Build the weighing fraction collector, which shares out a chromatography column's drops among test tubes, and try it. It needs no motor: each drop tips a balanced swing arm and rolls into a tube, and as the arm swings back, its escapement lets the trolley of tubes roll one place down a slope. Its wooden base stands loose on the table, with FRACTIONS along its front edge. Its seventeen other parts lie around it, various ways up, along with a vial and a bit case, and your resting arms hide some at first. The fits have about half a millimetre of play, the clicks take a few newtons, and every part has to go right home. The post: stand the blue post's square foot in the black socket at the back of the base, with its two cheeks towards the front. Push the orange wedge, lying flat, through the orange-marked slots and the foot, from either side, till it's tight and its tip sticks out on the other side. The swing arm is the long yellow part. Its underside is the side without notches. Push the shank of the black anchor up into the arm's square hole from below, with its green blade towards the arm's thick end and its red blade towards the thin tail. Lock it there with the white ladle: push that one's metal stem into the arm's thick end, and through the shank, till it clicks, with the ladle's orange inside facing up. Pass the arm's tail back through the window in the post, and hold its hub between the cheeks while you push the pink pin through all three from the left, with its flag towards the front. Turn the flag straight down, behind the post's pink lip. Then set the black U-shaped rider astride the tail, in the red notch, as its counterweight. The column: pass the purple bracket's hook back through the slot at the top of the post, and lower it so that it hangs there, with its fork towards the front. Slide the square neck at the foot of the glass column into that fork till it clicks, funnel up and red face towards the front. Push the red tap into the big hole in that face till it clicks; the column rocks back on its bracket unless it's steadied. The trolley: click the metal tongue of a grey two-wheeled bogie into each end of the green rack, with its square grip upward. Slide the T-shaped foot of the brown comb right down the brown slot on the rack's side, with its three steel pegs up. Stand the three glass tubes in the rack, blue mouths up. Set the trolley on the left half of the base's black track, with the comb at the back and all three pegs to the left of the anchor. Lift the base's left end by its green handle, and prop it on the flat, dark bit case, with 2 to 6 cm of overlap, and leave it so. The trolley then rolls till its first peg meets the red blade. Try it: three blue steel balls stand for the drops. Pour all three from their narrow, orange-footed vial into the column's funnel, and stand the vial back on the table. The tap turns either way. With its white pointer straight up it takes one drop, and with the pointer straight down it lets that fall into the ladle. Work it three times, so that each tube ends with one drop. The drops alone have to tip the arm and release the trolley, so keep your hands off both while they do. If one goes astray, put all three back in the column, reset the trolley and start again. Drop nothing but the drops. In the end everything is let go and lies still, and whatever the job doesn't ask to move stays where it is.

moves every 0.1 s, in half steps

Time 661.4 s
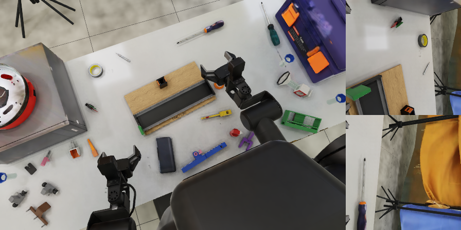C579 R539691350454526585587497548107e599655226 L451695260482560578598500522107e476628138

R523490489492514504500 L504482478
R546480481487526506500 L508466454
R573464465479540509473e516480444 L507446424498496499473e491398443
R595458456472552513473e515476437 L501432404495494496473e489362438
R602454450471552510480 L470434408489488494480
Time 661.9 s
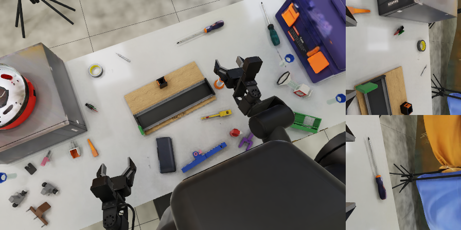C579 R556684343482540590598511515082e600652215 L450683245481561577597498526083e475611129

R607456448471552510500 L436442419486480493495
R613462448471550510500e484488462 L403464458484474492500e477466492
R617470447469548510500e516490487 L382486491482470491500e439538509
R621474449468540505500 L382480508486472493500
R620474451469534503500 L388470503487470495500
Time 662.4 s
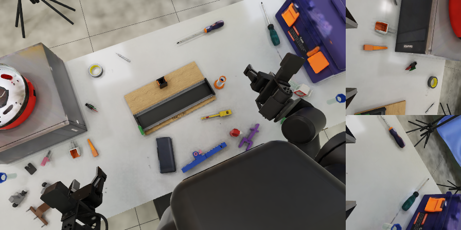C579 R585678328512567573594517470080e598650208 L427677236472575559586492551081e469608128

R619476454471526502500e531500520 L404464494488470498500
R618478458474520501500e553494524 L419462489491474497500e442526519
R625490456471514498500 L435466485491478497500e445502512
R626502453469508497500 L446470480491480497500
R621506455470506495500e620432499 L446464472489476494500
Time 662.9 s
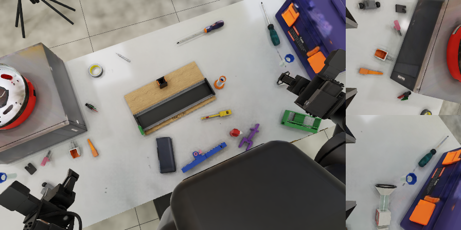C579 R613676316518584551589509455080e612646213 L411669232465583544571493570081e456614133

R608512455472502496500e623414490 L437456462486470493500
R580514461476498495500 L413476457482462491500
R559510473482500496500 L393500456480458491500
R528506487492500497500 L408540477486472493500
R512502496e524470492 L430568498493486495500
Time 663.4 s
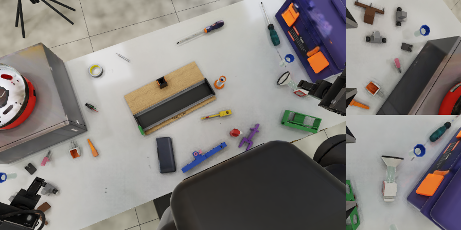C579 R628678309519590538589501454080e629634212 L389670223462590521548500588081e440609137

Re524470492 L464566506498494495500
R501502496 L480548508
L492524505
L497508503
hold
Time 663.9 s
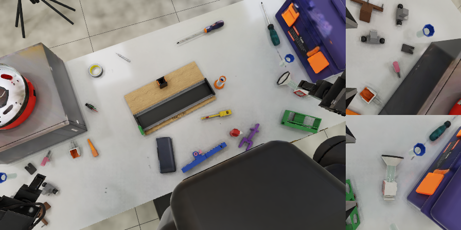C579 R628678309520591538589500454080e630630210 L386678224463591520547500589081e437611140

hold
hold
R480500486508490503500
R460500475516478504500
R450502462518474504460
R444502460519470505460e451474414
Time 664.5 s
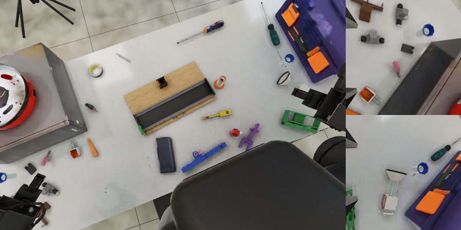C579 R619678305509585551595507470059e623629200 L385678224463591520547500589081e436611140

R447504459519470505468e462448412
R450508456516472504487
R444512456516468504500
R438514454518464504500e491398433
R430522447519456505500e510384448
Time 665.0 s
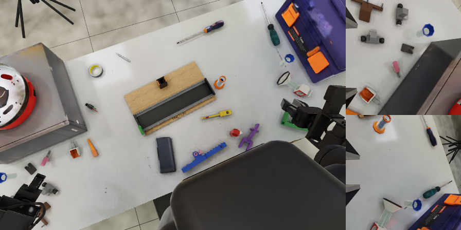C579 R605679297488572568599512505037e617613182 L385678224463591520547500589081e436611140

R425534436518448502500
R428540435516446502500
R430540440516446502500e550454521
R436538447515444501500e570470543
R439538446513440499500
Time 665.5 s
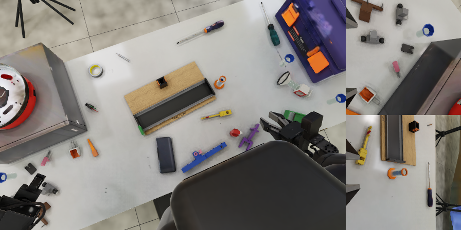C579 R587685285455560566585508551037e625599182 L385678224463591520547500589081e436611140

R444534454514440497500
R445532458512442496500e548520554
R447530465508442495500e551522564
R447532464505440493500
R448534468505438493500
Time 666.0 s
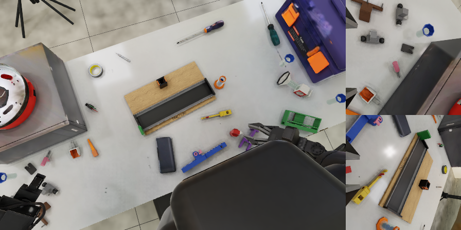C579 R572693273427558537544498590037e637603196 L385678224463591520547500589081e436611140

R450536469503438491500
R451536471503440491500
R451536471502440490500
R451538471500440489500
R450536473500440489500
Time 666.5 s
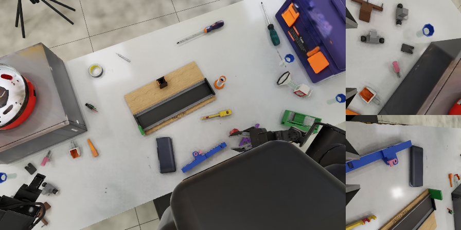C579 R560703263424565493488496599037e646612218 L385678224463591520547500589081e436611140

R453534476500444489500
R458532482500450489500
R467524490501464492500
R475514497501476496500
R487508501501488498500
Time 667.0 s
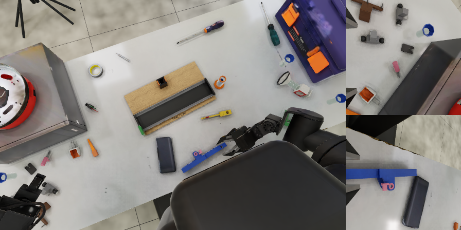C579 R551710256439570464449500586037e643624235 L385678224463591520547500589081e436611140

R495504507
R500502504
hold
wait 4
R491512497
R480522491
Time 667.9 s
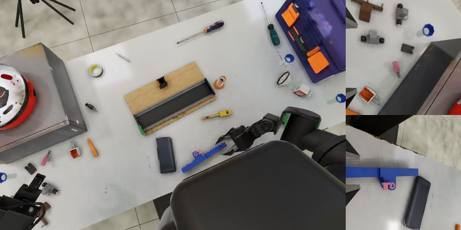C579 R550711257440571464449500586037e642625236 L385678224463591520547500589081e436611140

R470532483
R466538483
R466536483
R469528486
R474522488
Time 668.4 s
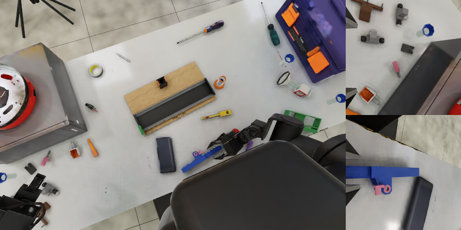C579 R543720252440571464449500586037e636633233 L385678224463591520547500589081e436611140

R482516491
R486512493
R488512493
R488510493
R488510493
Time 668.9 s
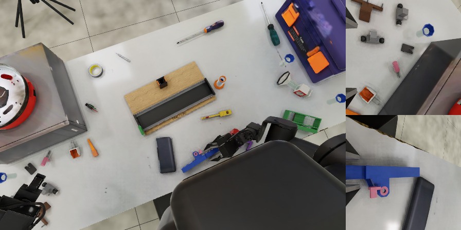C579 R540724250440571464449500586037e633636232 L385678224463591520547500589081e436611140

R487508495
R489508496
R489508496
R492504497500500500463
R494500498500500500463
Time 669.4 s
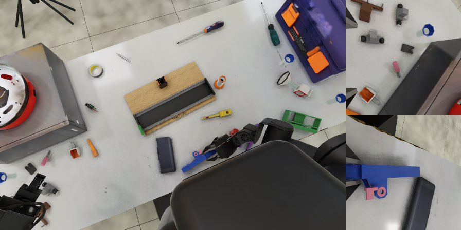C579 R538726250440571464449500586023e631638232 L385678224463591520547500589081e436611140

R498498499500500500477
R498500499500500500481
R498500499499500502481
R498500499499500502481
hold
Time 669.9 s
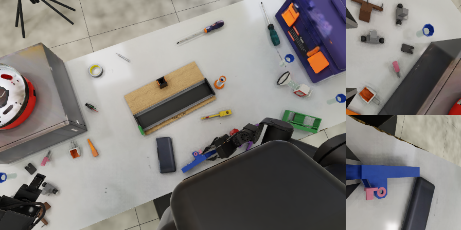C579 R538726250439571464448500586020e631638232 L385678224463591520547500589081e436611140

hold
hold
hold
R498486499 L529494508503506492471
R500474500 L558488515506514483471
R471438504498492512490 L592484521510524472480
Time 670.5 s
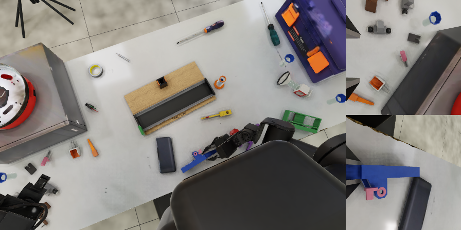C579 R537722249439569462448500585020e631638233 L394677227474593526553491585054e437610139

R443412511496484522490 L612480526515530465495
R413408521497478531490 L620478527516532463500
R397416524495476537490 L620478527513530464500
R389424523494474540490 L622480528513530464500
R390430526494472540490 L624482529513532464500
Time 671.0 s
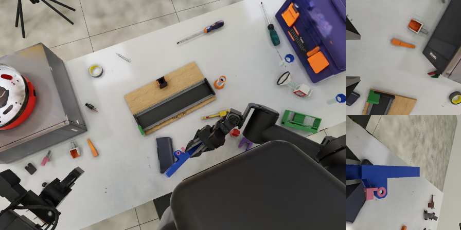C579 R517702252432550447434490575020e622646240 L423671235511591541565463566052e436607138

R388434525492472540490 L624484529513532464500
R386436526494472540490 L625484531514532462500
R395442525495476537490 L627486532513530464500
R404448522495478532490 L627488532513530464500
R430462517495482524490 L616494532514526469500
